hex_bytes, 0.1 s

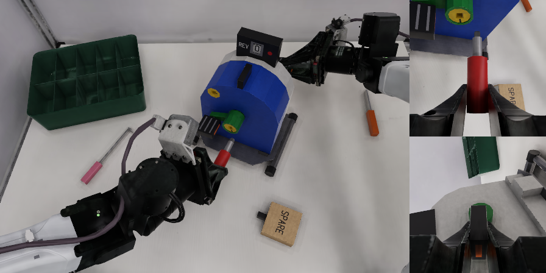R 149 529 484, -87 26 42, 23 97 -11, 16. L -6 532 237, 58 36 73, 80 -40 -44, 22. Camera 703, -5 86 50, 100 5 0

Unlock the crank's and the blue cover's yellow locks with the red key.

800800800800800800F4C7CC78B78683F7F189BFFF
